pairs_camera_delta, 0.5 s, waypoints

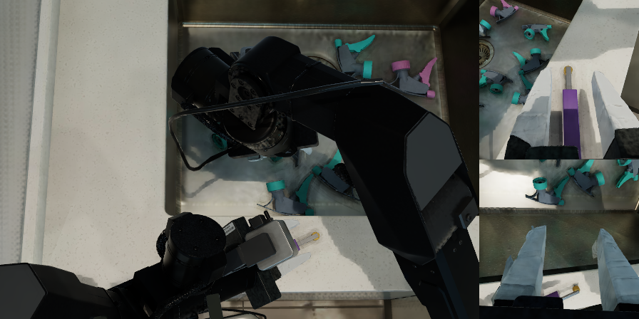R 62 -14 853, 23 13 96, 97 -15 -21, 45. L 67 105 798, 79 -24 57, 42 88 -21, 36. Camera 1063, 5 -25 -97

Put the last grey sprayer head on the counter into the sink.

done
